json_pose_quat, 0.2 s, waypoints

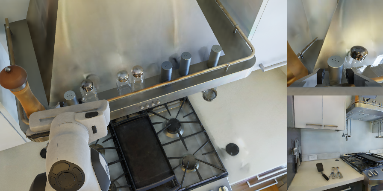R 453 53 871, 87 -12 -47, -13 -99 0, 42. Camera -1 -2 1566, 50 -17 -85, -33 -94 -1
{"arm": {"position": [0.453, 0.053, 0.871], "rotation": [0.034, 0.856, -0.057, 0.512], "gripper": 0.042}}

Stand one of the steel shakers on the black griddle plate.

{"arm": {"position": [0.464, 0.052, 0.876], "rotation": [0.034, 0.854, -0.058, 0.515]}}
